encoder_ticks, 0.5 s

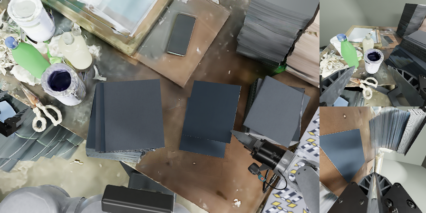R joints -12 14 -34 -112 -60 -27 -40, 278 -231 127, 47 83 -30, 3 33 94, 1. L joints -1 56 6 -128 -63 24 -45, 245 395 242, 74 -33 -59, -38 -92 3, 83. Camera 109 -26 1010, 24 4 -97, 16 -99 0
1913,2209,1656,770,1360,1736,1596,1,2037,2680,2118,592,1334,2327,1532,83

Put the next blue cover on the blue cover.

1908,2159,1574,828,1269,1792,1527,0,2037,2680,2118,592,1334,2327,1532,83
